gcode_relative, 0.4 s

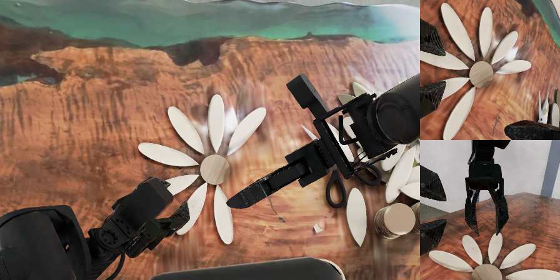R 224 -32 127, -36 84 -41, 24 -34 -91, 28. L 248 72 37, 38 -46 -80, -77 -63 0, 40. Camera 160 14 1187, 16 -1 -99, -7 -100 0

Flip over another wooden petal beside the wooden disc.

T1 G91 G1 X-2.2 Y5.1 Z0.5 A-0.7 B-0.5 C1.4 S29.1
T2 G91 G1 X-19.7 Y-19.0 Z-6.9 A2.1 B1.1 C16.7 S40.3
